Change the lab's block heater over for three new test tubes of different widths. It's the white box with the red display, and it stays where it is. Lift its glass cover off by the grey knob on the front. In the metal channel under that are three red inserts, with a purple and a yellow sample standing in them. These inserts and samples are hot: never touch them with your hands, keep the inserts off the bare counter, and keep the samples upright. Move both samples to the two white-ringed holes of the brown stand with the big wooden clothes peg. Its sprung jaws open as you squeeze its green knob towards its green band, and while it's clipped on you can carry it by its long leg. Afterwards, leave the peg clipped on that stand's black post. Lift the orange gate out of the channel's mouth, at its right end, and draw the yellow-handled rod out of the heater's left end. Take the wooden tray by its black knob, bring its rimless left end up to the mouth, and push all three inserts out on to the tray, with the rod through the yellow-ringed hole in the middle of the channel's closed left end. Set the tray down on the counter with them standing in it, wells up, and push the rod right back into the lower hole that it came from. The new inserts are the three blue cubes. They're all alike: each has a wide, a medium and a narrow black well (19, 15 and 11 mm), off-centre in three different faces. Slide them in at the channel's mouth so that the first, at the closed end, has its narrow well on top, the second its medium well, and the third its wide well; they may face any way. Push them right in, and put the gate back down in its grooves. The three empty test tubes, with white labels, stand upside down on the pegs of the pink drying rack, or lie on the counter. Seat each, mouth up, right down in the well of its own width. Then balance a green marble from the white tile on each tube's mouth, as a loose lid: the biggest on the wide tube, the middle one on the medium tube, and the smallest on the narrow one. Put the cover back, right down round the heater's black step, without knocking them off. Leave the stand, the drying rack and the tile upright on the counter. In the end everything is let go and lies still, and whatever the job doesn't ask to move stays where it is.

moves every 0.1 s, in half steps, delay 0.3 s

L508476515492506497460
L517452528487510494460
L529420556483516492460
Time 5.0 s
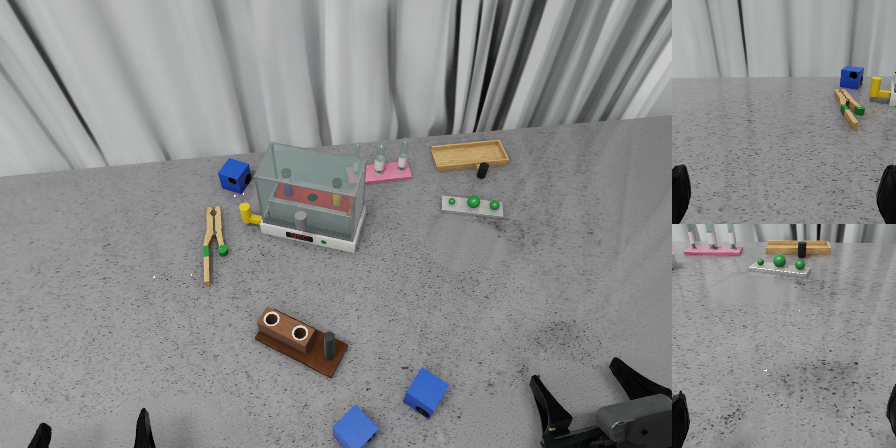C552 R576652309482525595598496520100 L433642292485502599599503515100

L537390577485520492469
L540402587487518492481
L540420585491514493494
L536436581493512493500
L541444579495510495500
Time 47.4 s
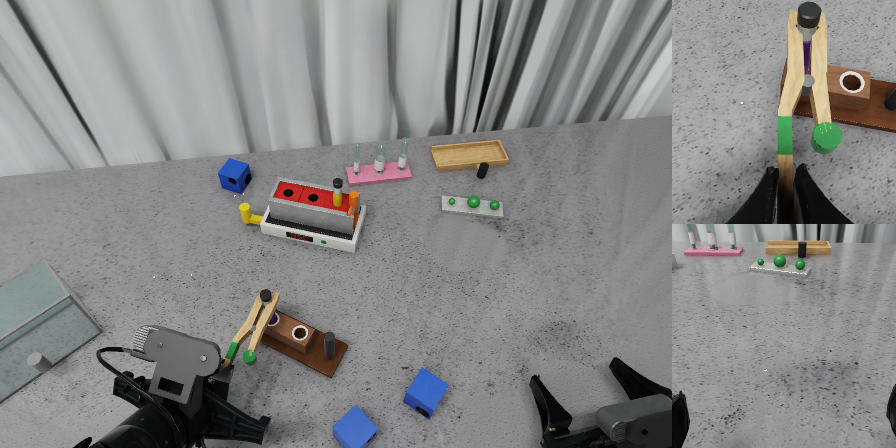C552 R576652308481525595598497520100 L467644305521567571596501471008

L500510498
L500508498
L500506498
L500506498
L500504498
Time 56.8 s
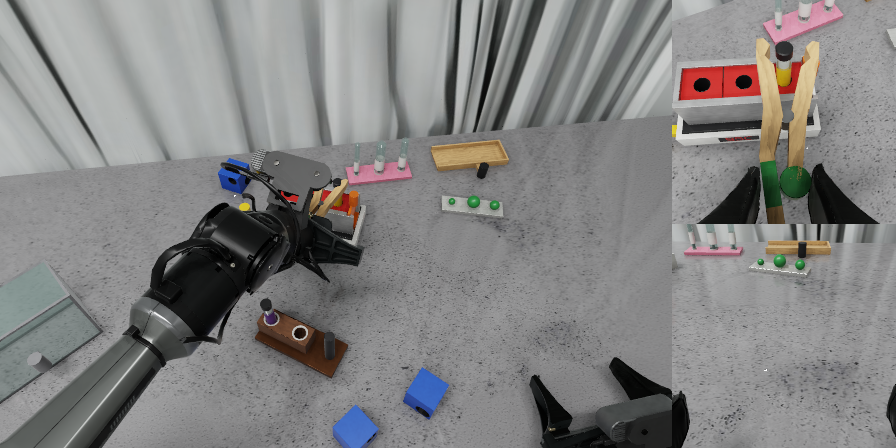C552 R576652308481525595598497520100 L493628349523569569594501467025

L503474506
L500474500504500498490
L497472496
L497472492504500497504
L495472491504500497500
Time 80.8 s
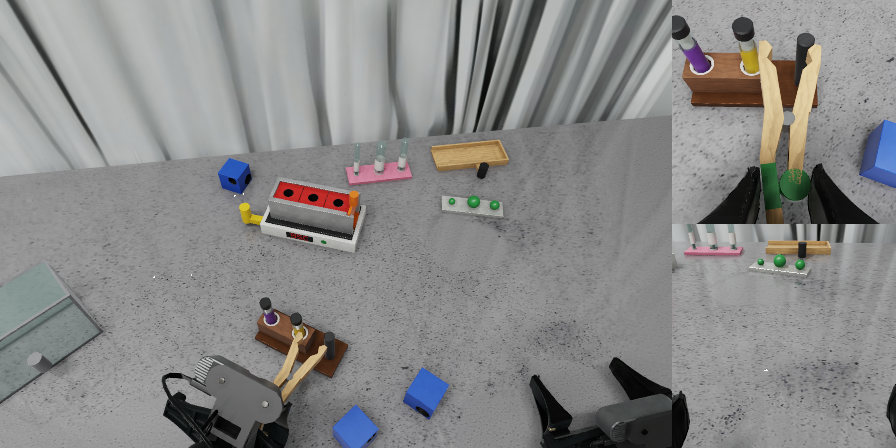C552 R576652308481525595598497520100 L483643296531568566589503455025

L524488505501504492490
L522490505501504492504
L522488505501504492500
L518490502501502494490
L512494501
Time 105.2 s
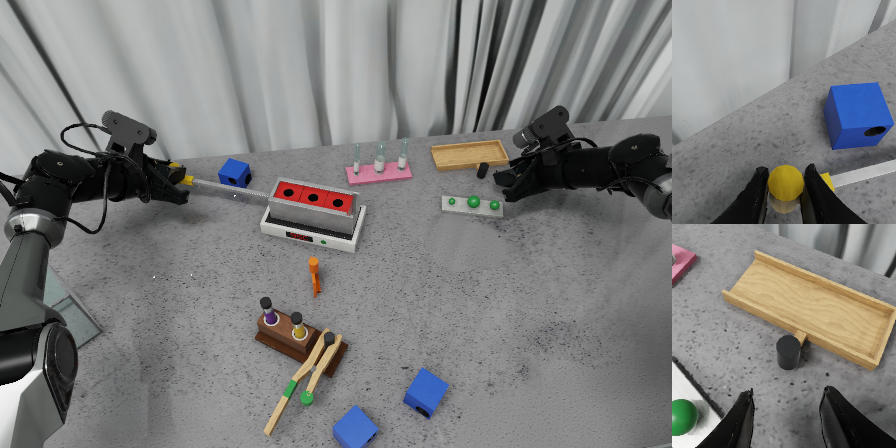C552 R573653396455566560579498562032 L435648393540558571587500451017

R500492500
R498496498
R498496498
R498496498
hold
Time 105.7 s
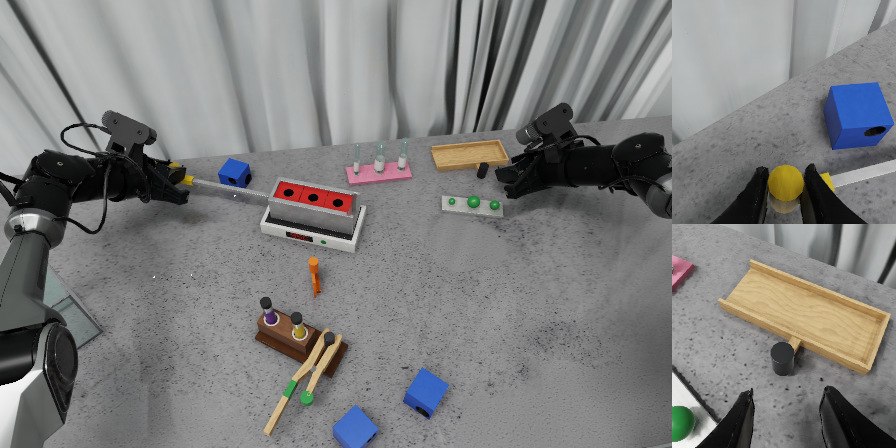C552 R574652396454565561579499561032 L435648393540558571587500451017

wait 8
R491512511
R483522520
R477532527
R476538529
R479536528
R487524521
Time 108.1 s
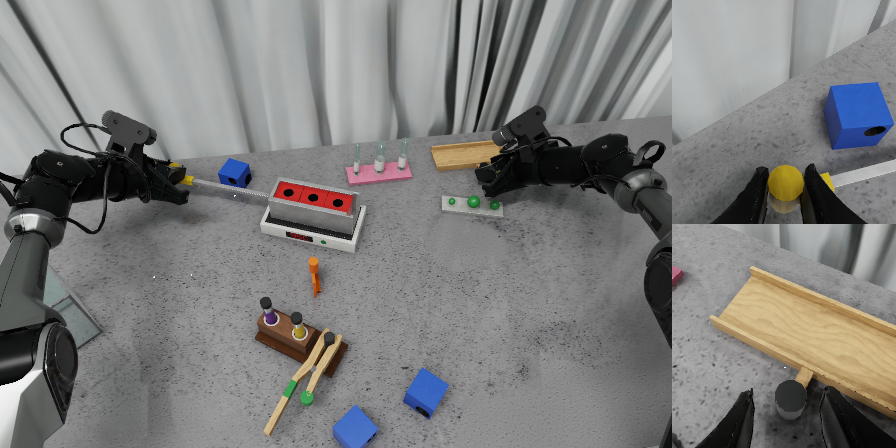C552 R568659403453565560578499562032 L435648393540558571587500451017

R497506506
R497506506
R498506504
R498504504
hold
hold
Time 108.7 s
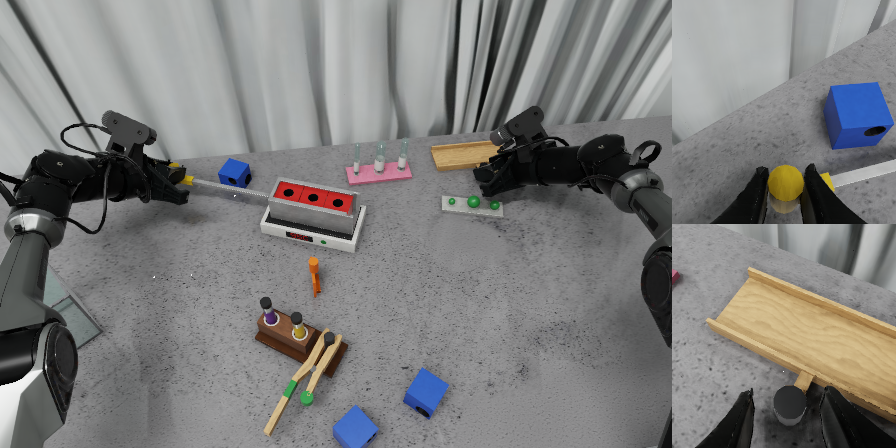C552 R567660404454565561579499562032 L435648393540558571587500451017

hold
hold
R502500500500502500469
R500500500500502500469
R500500498500500500483
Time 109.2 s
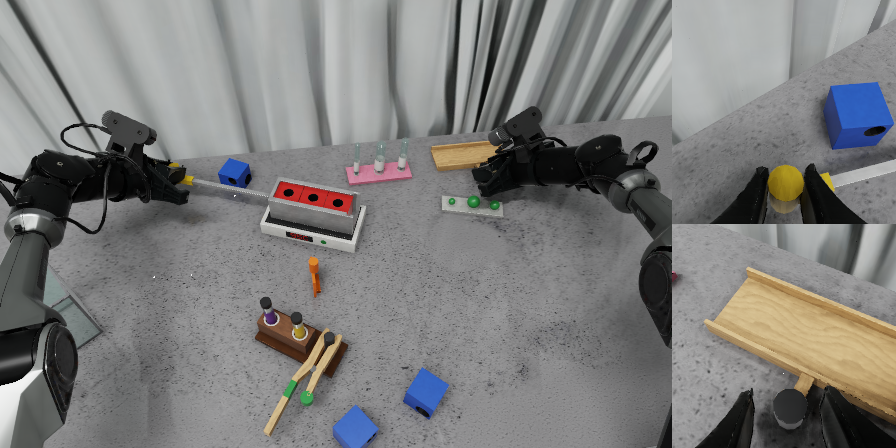C552 R567660404454565561579499561032 L435648393540558571587500451017

R500500498500500500486
R500500498500500500486
R500500498500500500486
hold
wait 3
R499472494
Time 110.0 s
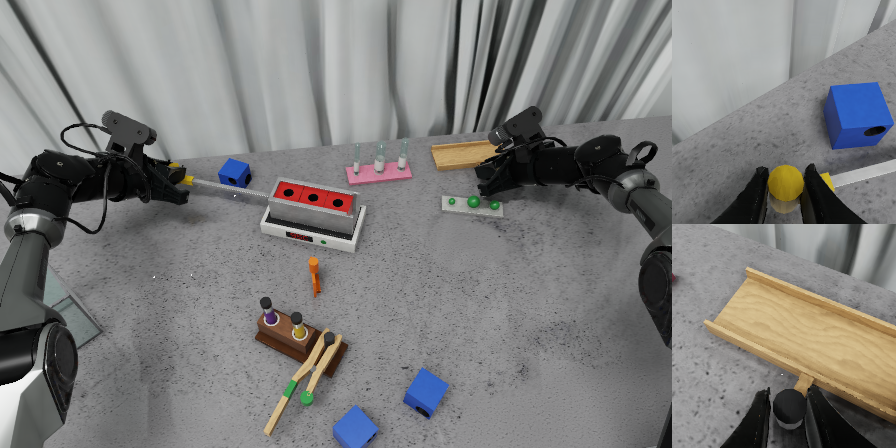C552 R567660404454564561580499561015 L435648393540558571587500451017

R497446490498502498490
R483430462493512493490
R469424440487520488490
R463434427486526486490
R464450429486528484490
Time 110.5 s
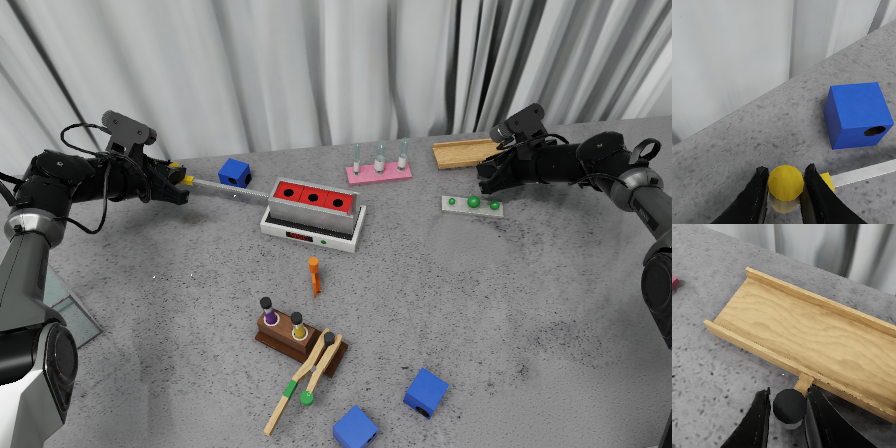C552 R567657403456565561581499559015 L435648393540558571587500451017

R475464443488528484490
R480472447492528485490
R479478443494526487490
R475480443495524487490
R471490444501522490490
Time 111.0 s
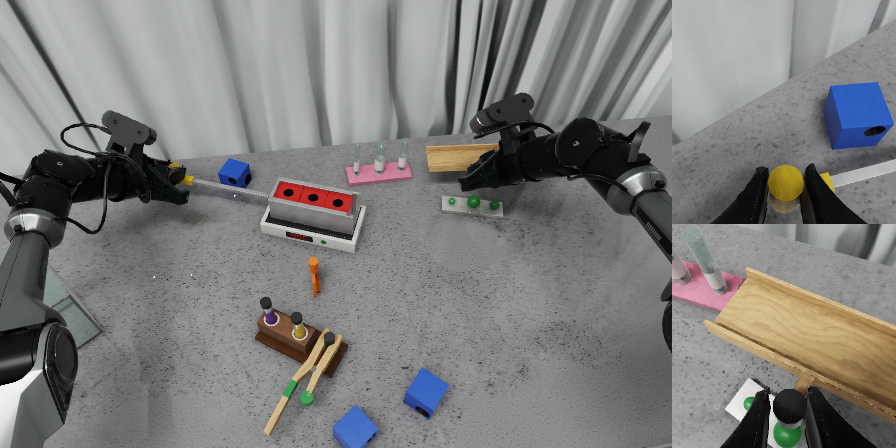C552 R557643387472576559589499545015 L435648393540558571587500451017

R468498446507518493490
R466506450511516493490
R461512459516512498490
R458518467522508501490
R455524468526504503490
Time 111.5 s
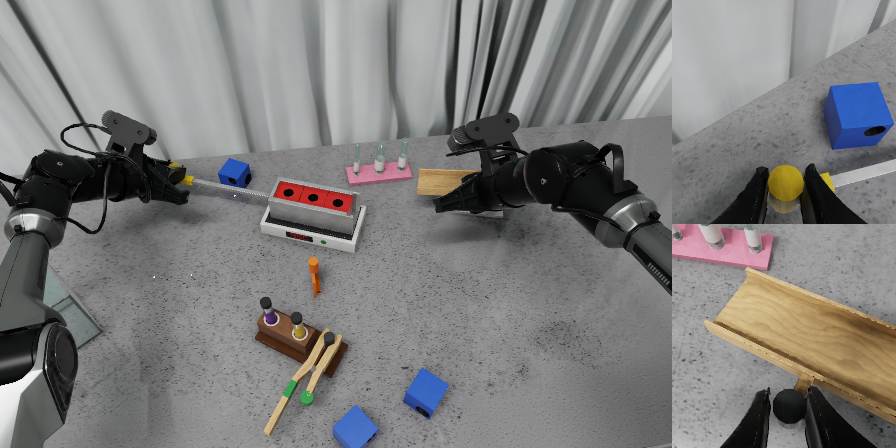C552 R548642369482580557595499532015 L435648393540558571587500451017

R451528470528500505490
R451528474530498506490
R450524478528496505490
R459514491524494503490
R458514499518490500490
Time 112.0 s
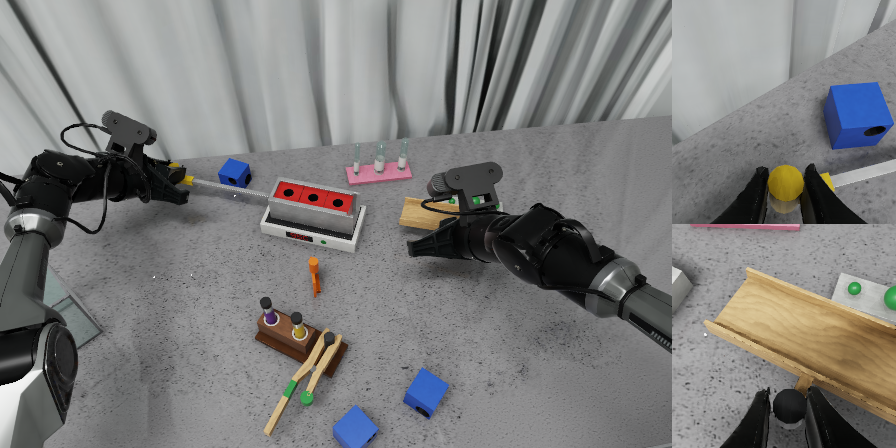C552 R541648358484575564597500525016 L435648393540558571587500451017

R459516505514490498490
R461520505511490495490
R465524506509490493490
R475526507507488489490
R479528509505490489490
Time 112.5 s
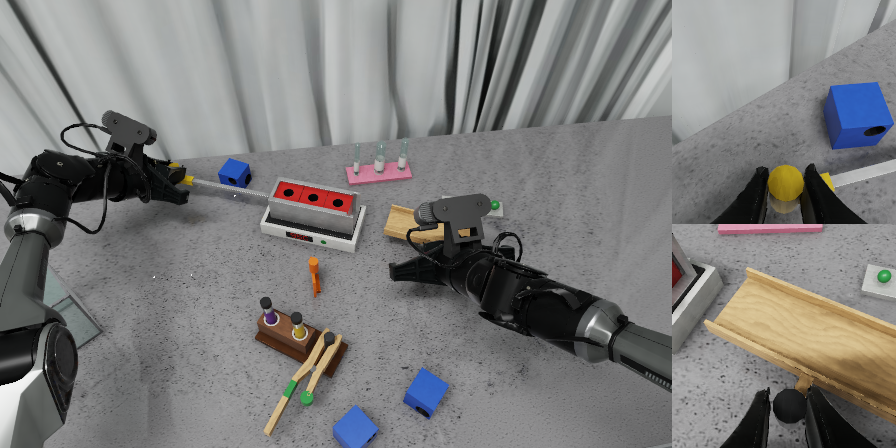C552 R535650354481567572598504522016 L435648393540558571587500451017

R480528514504490486490
R480528514504490486490
R480526516504490486490
R478522517506490487490
R482518518506490487490
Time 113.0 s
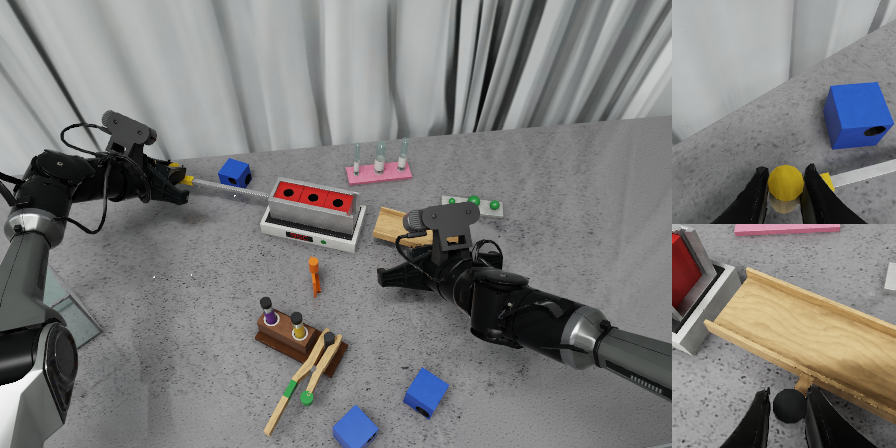C552 R531652353480565573597506522016 L435648393540558571587500451017

R486512516506490487490
R490510517506490487490
R492508517506492487490
R492510515506492487490
R494510515506492487490
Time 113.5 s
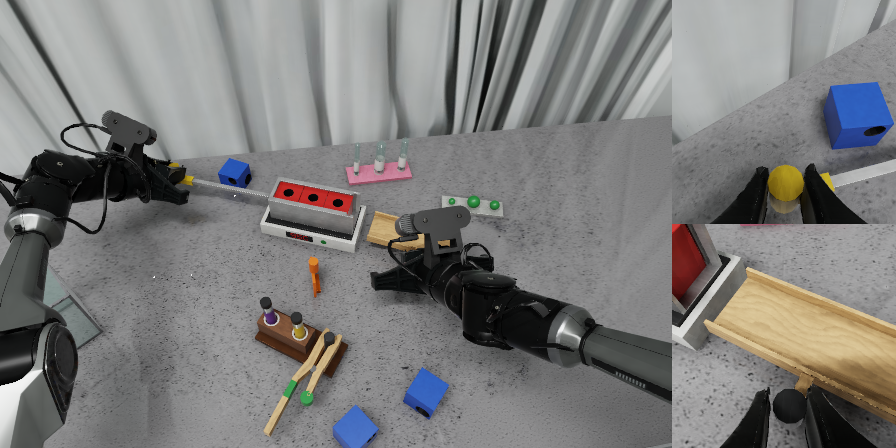C552 R529654353480565573597505523016 L435648393540558571587500451017

R497508512505492489490
R499502510505494493490
R499498506
hold
hold
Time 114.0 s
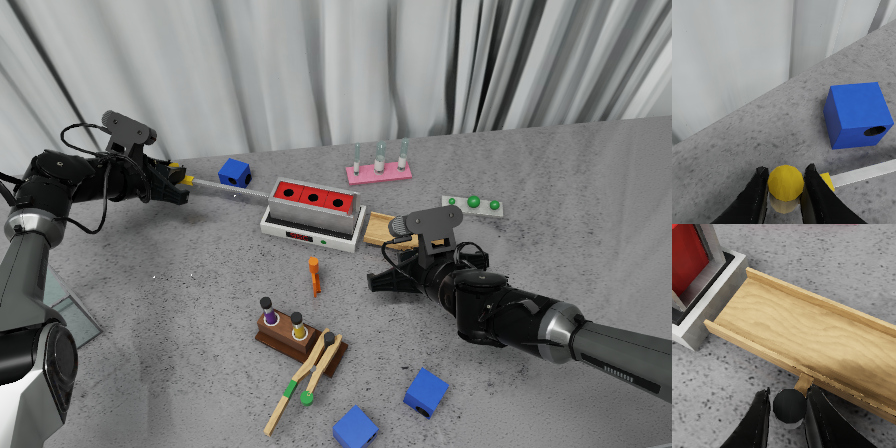C552 R528655355480565573597500526016 L435648393540558571587500451017

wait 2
R498502502
R494502501500502500490
R490500501
R486500498500504498490
R490500497
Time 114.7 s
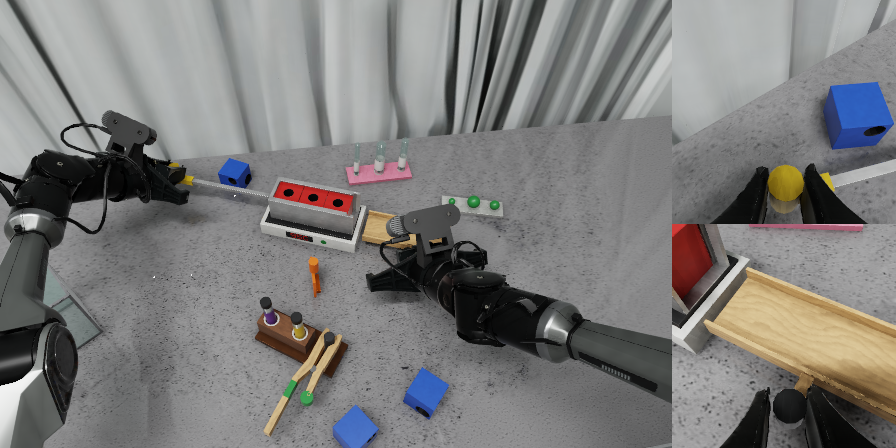C552 R527655355480565574596500527016 L435648393540558571587500451017

hold
hold
hold
hold
hold
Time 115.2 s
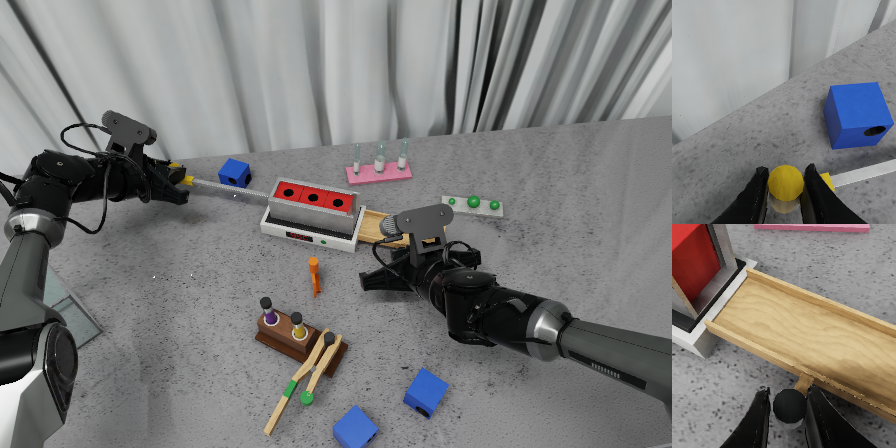C552 R526655355480564574597500526016 L435648393540558571587500451017

hold
hold
hold
hold
L504500498
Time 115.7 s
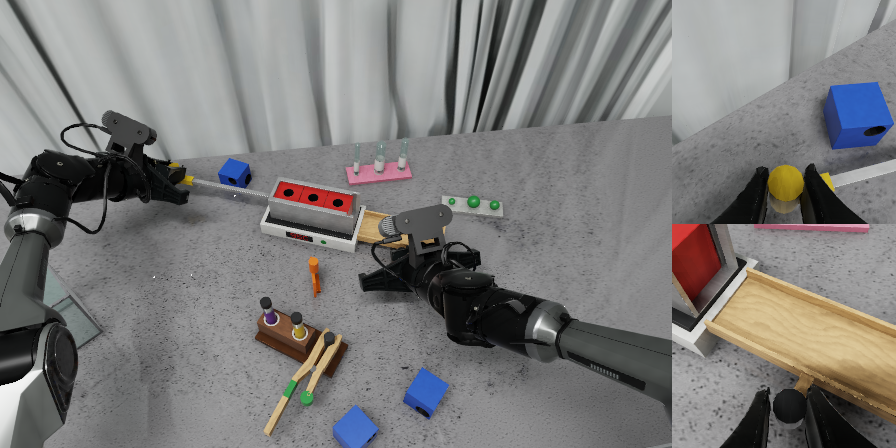C552 R525655355481564574597499526016 L435648393540558571587500451017

L508500497
L513502495
L517502494
L523502493
L527502493
L527502493
L529504493
L529504493
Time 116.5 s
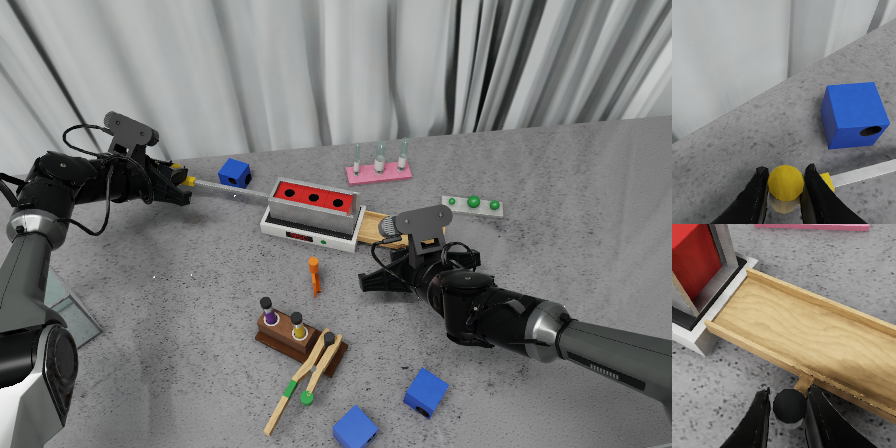C552 R525655355481565574597499526016 L436648392539558572588501452017

L531506494
L531506492
L529504493
L529506493
L529504493
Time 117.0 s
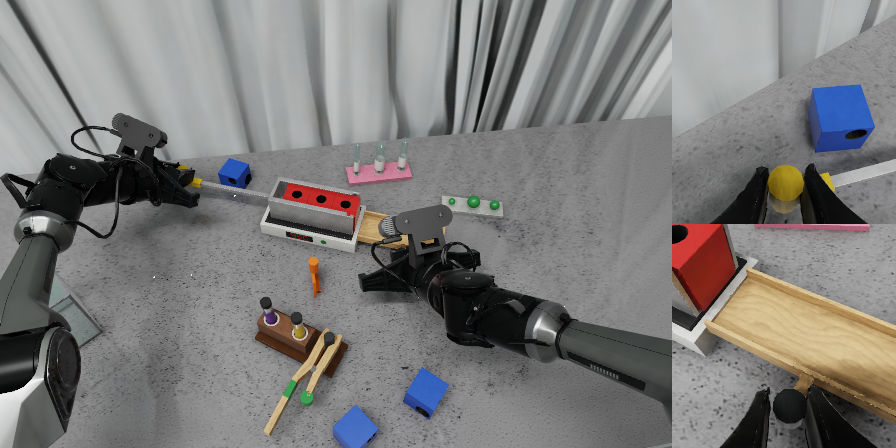C552 R525655355481565574597499526016 L439648391539558572588501452017

L529506491
L529506491
L527506493
L529506493
L529506491
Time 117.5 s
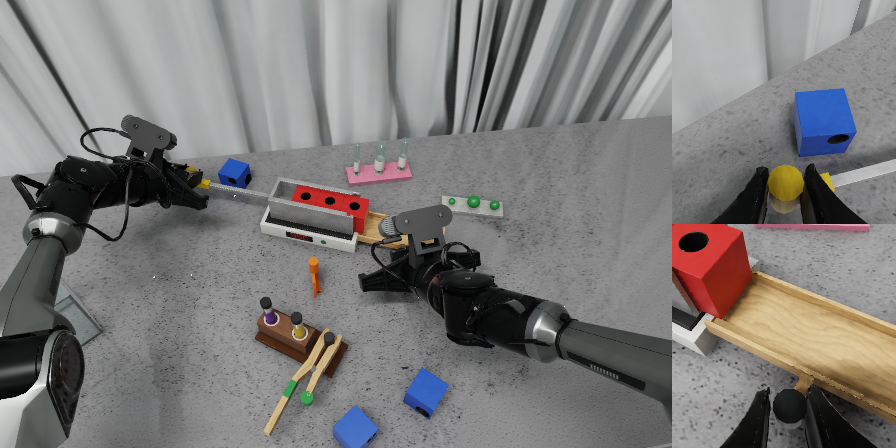C552 R525655355481565574597499526016 L443648390539558572588501452017

L529508491
L529508491
L527508491
L527508491
L529510491
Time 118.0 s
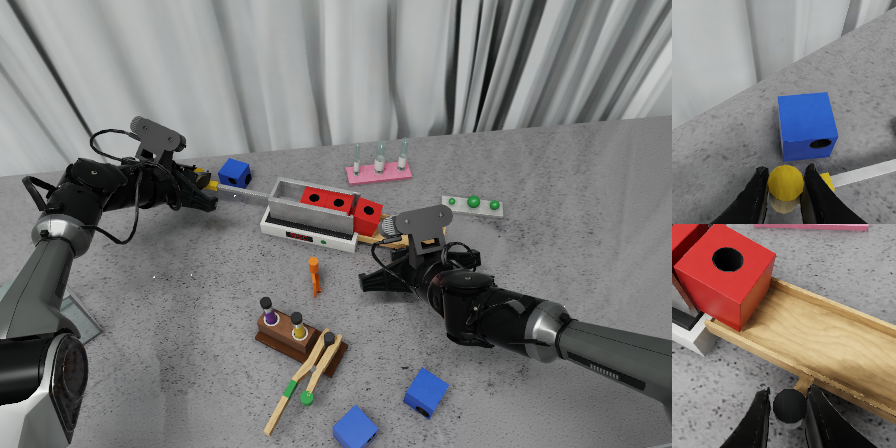C552 R526655355481565574597499525016 L446648390539557572587502451017

L529510491
L529510491
L527510491
L527510491
L527510491
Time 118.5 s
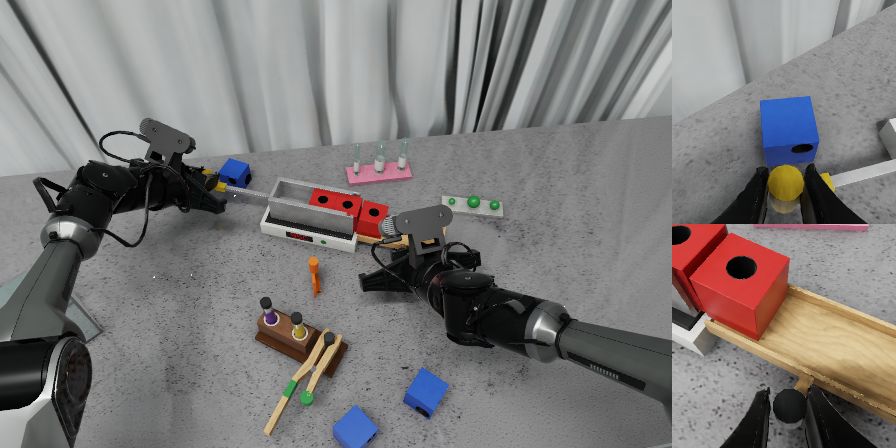C552 R526655355481565574597499525016 L450648389539557572587502451017

L529512491
L529512491
L525510491
L525510491
L525510491
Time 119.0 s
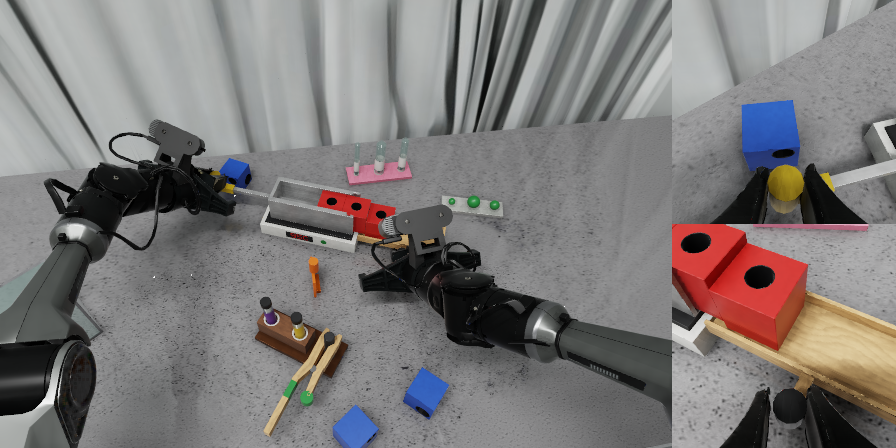C552 R526655355481565574597499525016 L453648388539557572587502451017

L525510491
L527512491
L525510493
L523510493
L523510493
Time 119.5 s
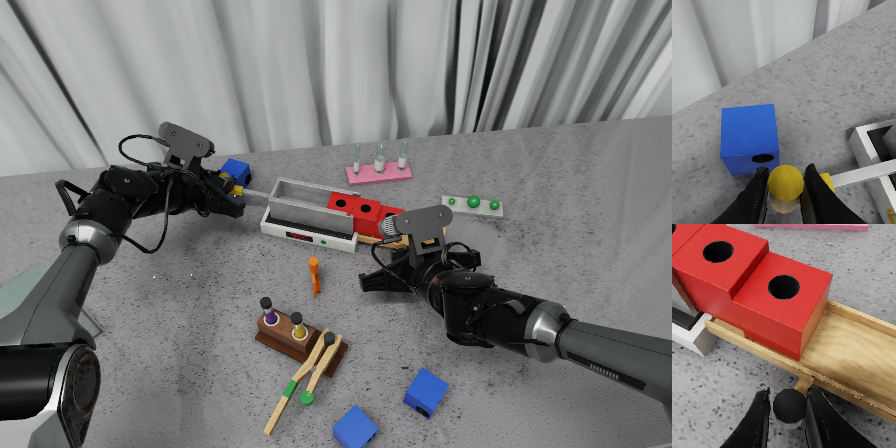C552 R526655355481565574597499525016 L457648387540557572587501451017

L521510492
L521510492
L519510494
L519510492
L521510492
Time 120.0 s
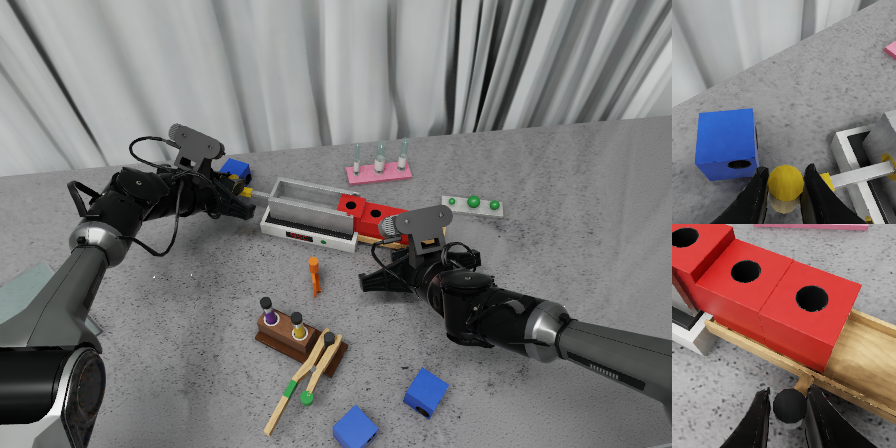C552 R526655355481565574597499525016 L461648386540557572587501451017

L523510493
L523510493
L521510494497500506490
L519510494
L519510494
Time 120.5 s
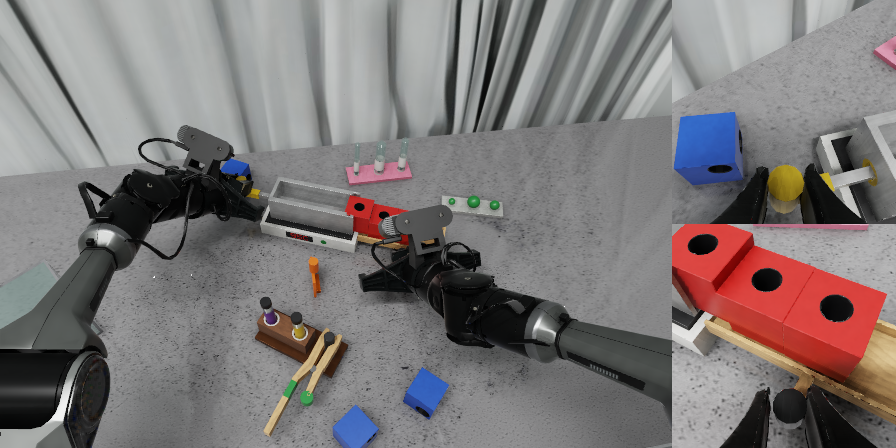C552 R526655355481565574597499525016 L464648385540557572587500451017

L523510495
L523510493
L521510494
L517506494502500502490
L513500495502498500490
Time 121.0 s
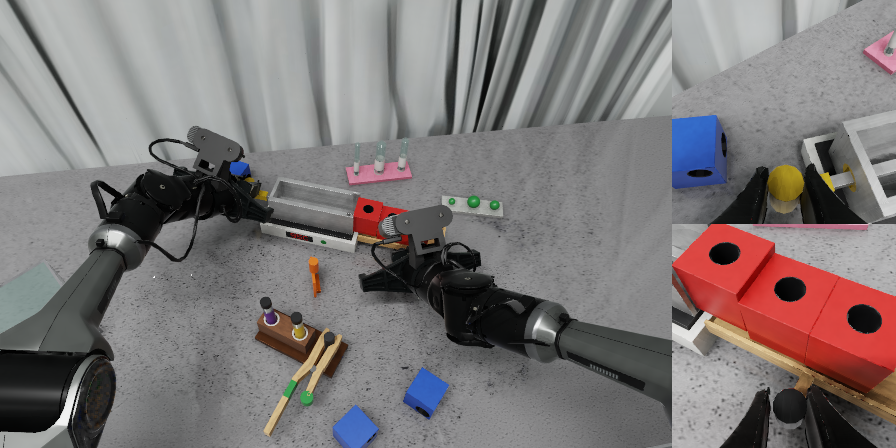C552 R526656355481565574597499525016 L468649384540558571587501451017

L511498495502498498490
L511500495
L508502497
L508502497
L508500497
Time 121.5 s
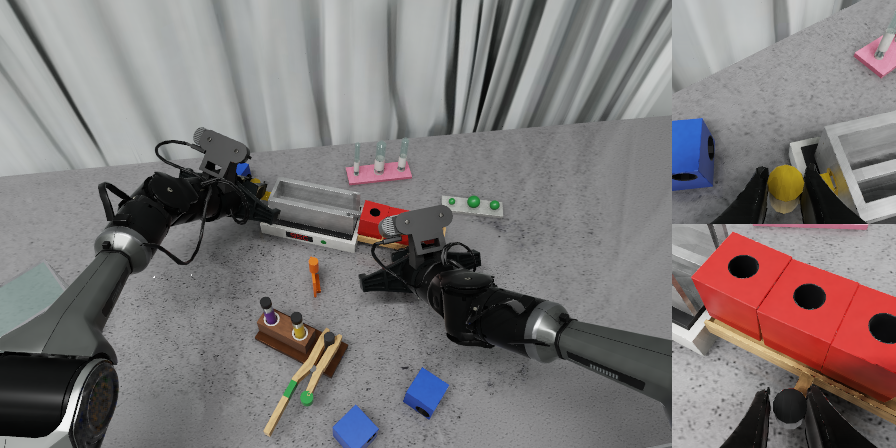C552 R526656355481565574597499525016 L469648384540557572587500451017

L508500497
L508500497
L506500499
L504500498
L504500498
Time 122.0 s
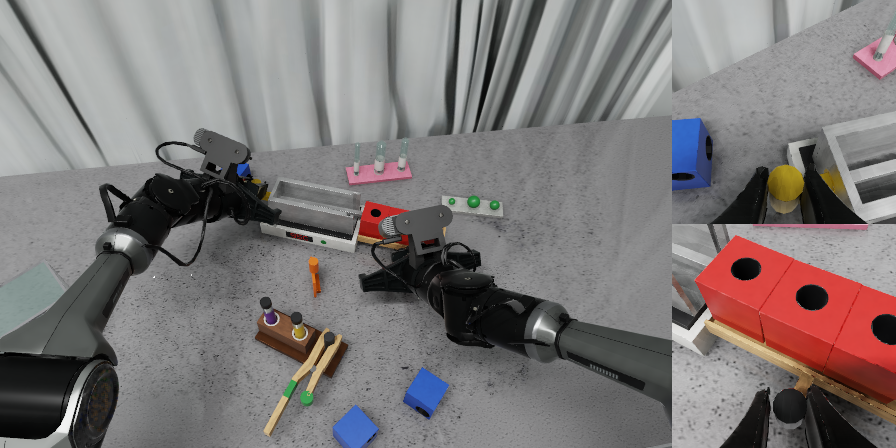C552 R526656355481565574597499525016 L470648384540557572588500452017

L504502498
L504502498
L504502498
L504502498
L504502498
L504500498
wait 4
R514494498 L488500503498502500490
R531488494504500500490 L475500505
R552476504504498500490 L459500509
R565464516 L444500513496502500490
R567454528 L423498521
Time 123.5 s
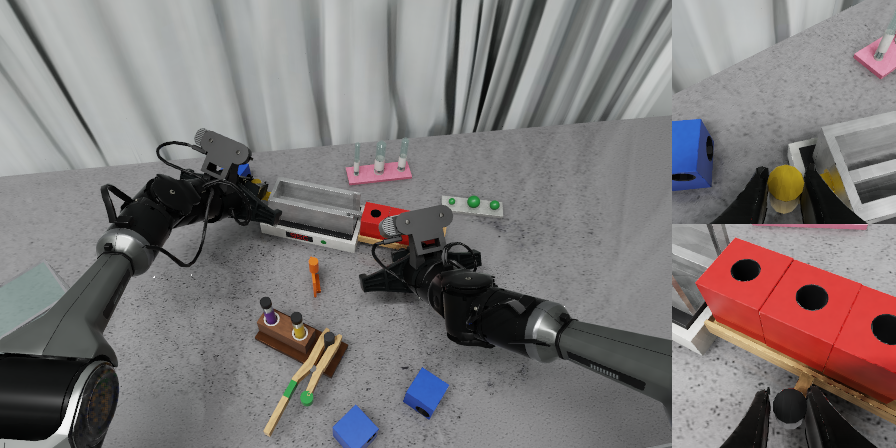C552 R527655355482565574597499525016 L470648384540557572587501451017

R567454532502496500490 L406496525
R542466523 L409496523
R535458528503494504490 L404494525504494500490
R534448534507492509490 L404492525504494500490
R524450533509492509490 L419492522504494498490
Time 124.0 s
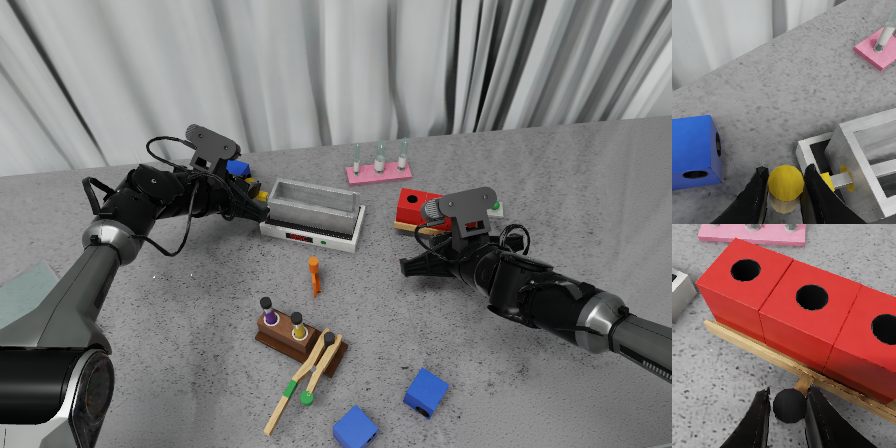C552 R543650359485566574597495524016 L464649385544559568585498447017

R528444538511492509490 L413490524504494498490
R533440542513494510490 L408488525504494498490
R527442542515494510490 L419486522504494498490
R535440547517498510490 L415484522504492498490
R546440554517498510490 L411482523506492497490
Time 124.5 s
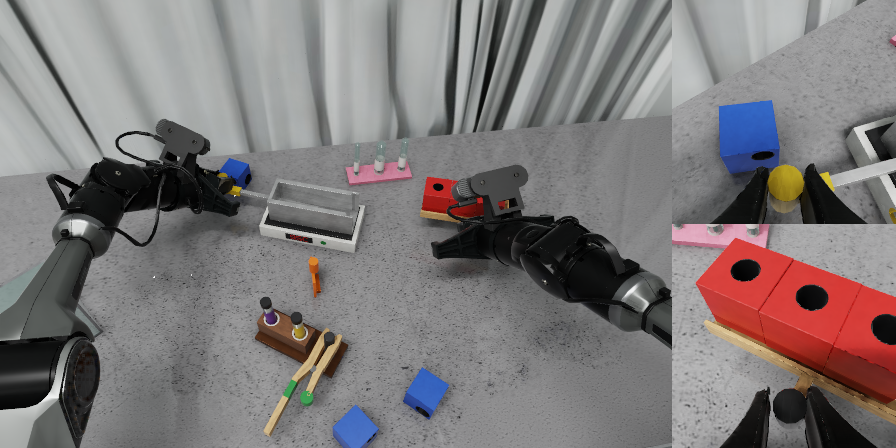C552 R551647362484569571596495527016 L455649388544559568585498447017

R538444551517500510490 L421484519504492497490
R546452556517502510490 L417482518506492497490
R555462561517502510490 L417480520504492497490
R546468554515504508490 L429480518504492497490
R552472557515506508490 L428480515504492497490
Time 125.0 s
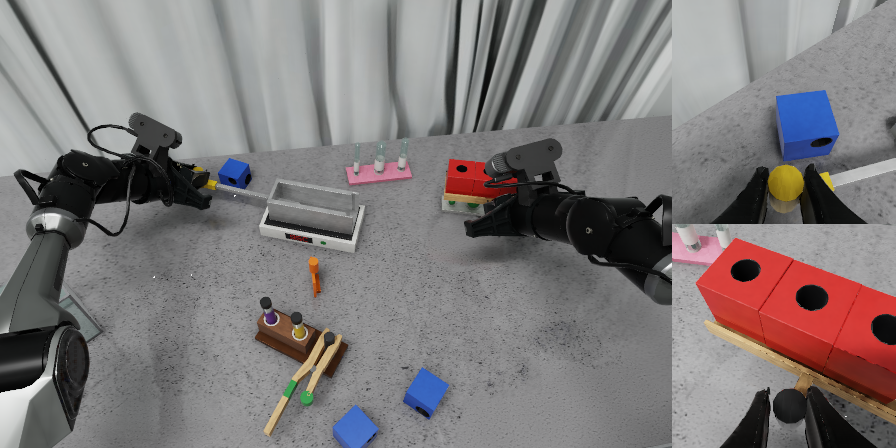C552 R561640368480569569595496532016 L443648391544559568584499446017

R561474560515506508490 L426480513505492495490
R552476553515508510490 L436480510505492495490
R556482555515508510490 L444494499503490494490
R561488558513508510490 L451508488502490496490
R550488550513508510490 L459508489502492496490
